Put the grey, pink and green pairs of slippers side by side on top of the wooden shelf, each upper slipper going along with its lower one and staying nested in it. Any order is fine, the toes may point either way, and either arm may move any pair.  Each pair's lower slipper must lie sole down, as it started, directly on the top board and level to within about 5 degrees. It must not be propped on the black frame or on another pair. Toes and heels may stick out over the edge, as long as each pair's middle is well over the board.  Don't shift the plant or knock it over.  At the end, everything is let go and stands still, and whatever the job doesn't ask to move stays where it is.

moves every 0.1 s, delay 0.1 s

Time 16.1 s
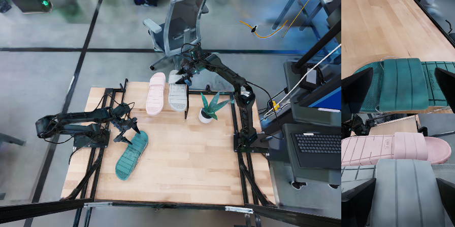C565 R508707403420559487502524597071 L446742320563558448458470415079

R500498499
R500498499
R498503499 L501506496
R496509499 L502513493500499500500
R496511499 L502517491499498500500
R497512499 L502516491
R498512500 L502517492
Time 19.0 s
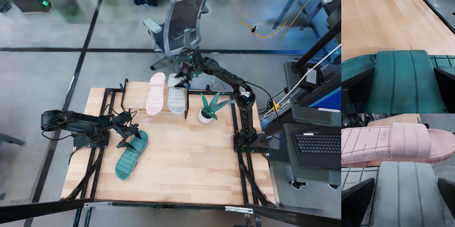C565 R507714402420558487501523597079 L447753315564558449459470414070

R502497501
R503493502
R505486503 L500492501
R508482504 L499484502
R511480503 L499472506501498499490
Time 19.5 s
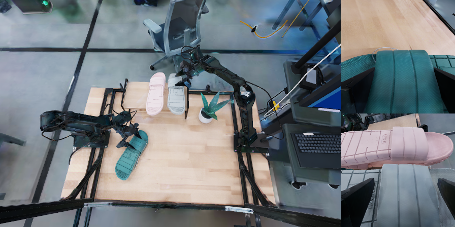C565 R508710403420558487501523597079 L447752315564559450460470414070

R513480503 L498463509501497499490
R514485501 L495453516500495499490
R514490499 L493447521500494499490
R512496498 L491443526500493499490
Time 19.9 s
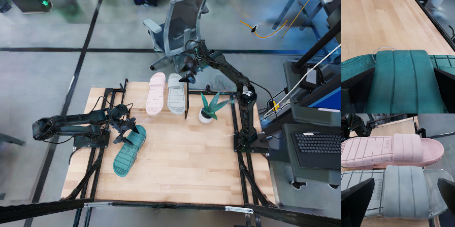C565 R514703404420558487501523597079 L446736321567559454465470411070

R510498497 L490442528501492500490
R506500499 L490444532501492500490
L490446535500492500490
L492452543500490499490
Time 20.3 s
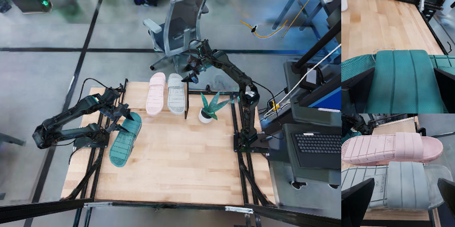C565 R517701404420558487501523597079 L443714333571559462475471408070

L493458549500490499490
L497469556500490499490
L499476560500491500490
L502485563501493500490
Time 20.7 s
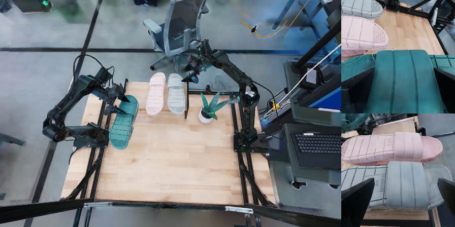C565 R517702404420558487501523597079 L442699354576558472487471405070

L503491564500494500490
L503499565500495499490
L504504564500497499490
L504511560
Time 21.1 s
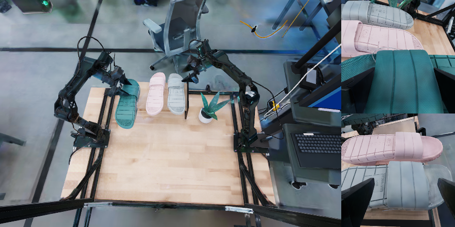C565 R517702404420558487501523597079 L443697380578559478495471405070

L505515556
L504517545
L504517535
L503514524
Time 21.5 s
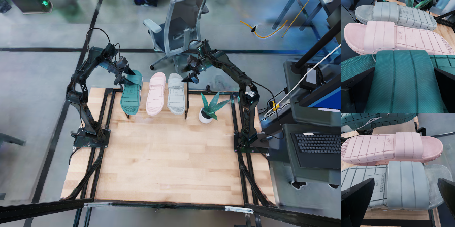C565 R517702404420558487501523597079 L446704401578558478496470405070

L502510517501501500490
L501504508
L501500502
hold
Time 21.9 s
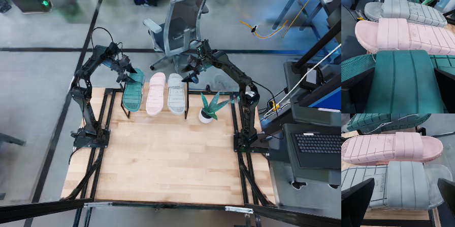C565 R517702404420558487501523597079 L447708406578559478494471404070

hold
L502505500
L503511500
L503515499
L503515500
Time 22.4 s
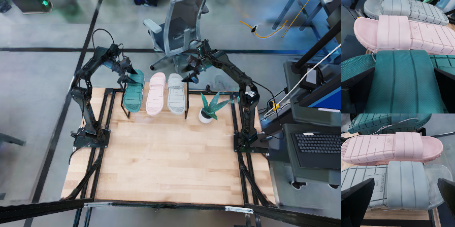C565 R517702404420558487501523597079 L447711406578559477495471405070

L502513499
L501510500
L500506500
L500504499
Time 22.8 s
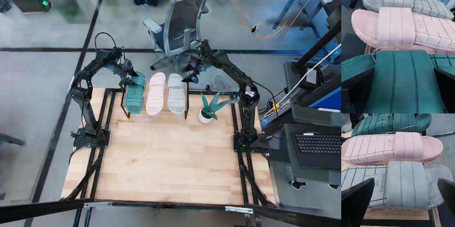C565 R517702404420558487501523597079 L448716406578559477495471405070

L500502500
hold
hold
hold
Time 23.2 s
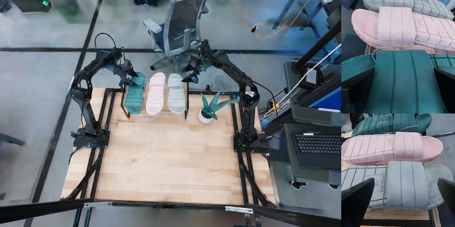C565 R517702404420558487501523597079 L448717406578558478495471405070

hold
L500500500500500500514
L500501500500500500510
L500500500500500500509
hold
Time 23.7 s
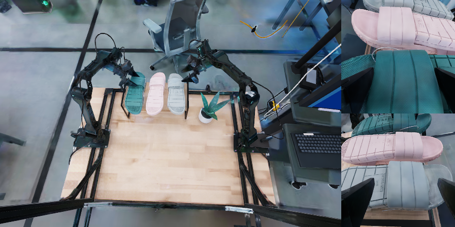C565 R517702404420558487501523597079 L448717406578558478495471405078

hold
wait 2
L498494501
L496488503
L494480503501499499500
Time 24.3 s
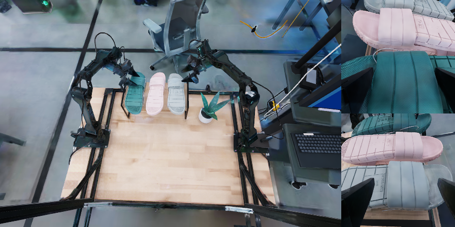C565 R517702404420558487501523597079 L448715406578558478495471405079

L491474503501498499500
L491472497502495498500
L491471490504493498500
L493477483504491497500
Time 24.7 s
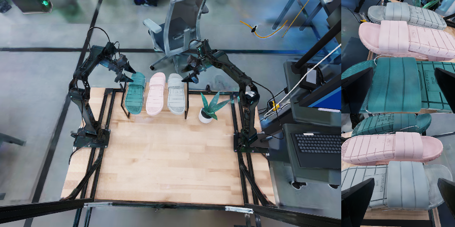C565 R517702404420558487501523597079 L444705406580557482499473404079

L495480480504490497500
L497487483503492498500
L497491488503494498500
L498496494502497499500
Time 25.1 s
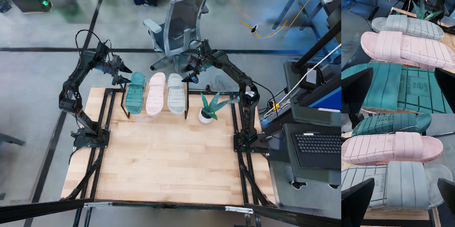C565 R517702404420558487501523597079 L442697400584555495509477403079

L500499498
hold
hold
hold
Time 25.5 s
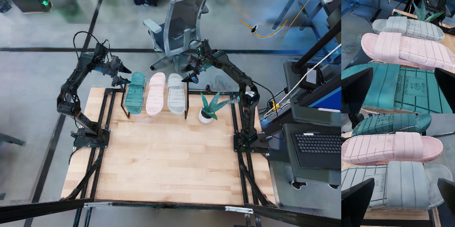C565 R517702404420558487501523597079 L442697399584554497511478403079

hold
hold
hold
hold
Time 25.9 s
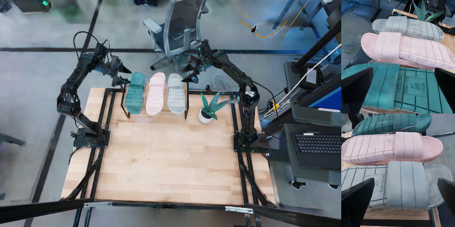C565 R517702404420558487501523597079 L442697399584554497511478403079

hold
hold
hold
hold
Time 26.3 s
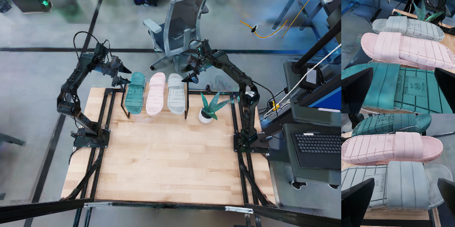C565 R517702404420558487501523597079 L442697399584554497511478403079

hold
hold
hold
hold
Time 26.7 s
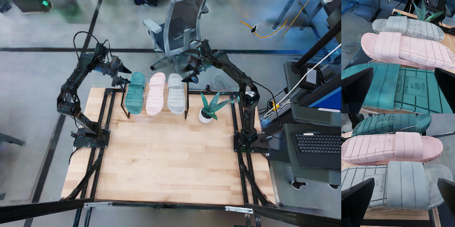C565 R517702404420558487501523597079 L442697399584554497511478403079

done
